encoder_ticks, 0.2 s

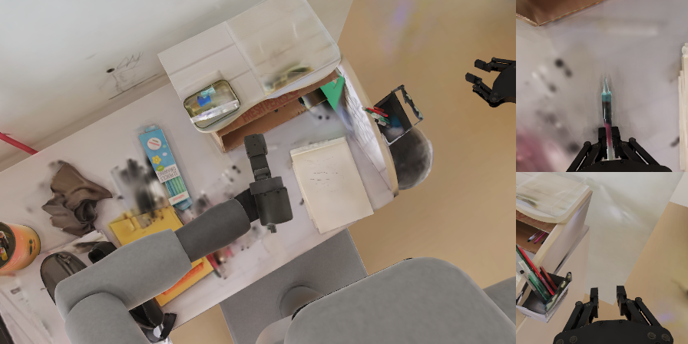R joints -4 108 -63 -100 75 -49 13, 349 -433 232, 80 43 -41, 53 -83 17, 23. L joints -50 22 94 -97 -126 15 73, 300 15 12, 16 -3 -99, -16 -99 0, 7. Camera 173 77 1058, 18 -7 -98, -37 -93 0
2001,3282,1329,914,2900,1496,2194,23,1481,2294,3120,949,613,2220,2878,7

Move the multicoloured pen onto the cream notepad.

2001,3282,1329,914,2900,1496,2194,24,1480,2291,3121,952,614,2219,2878,0
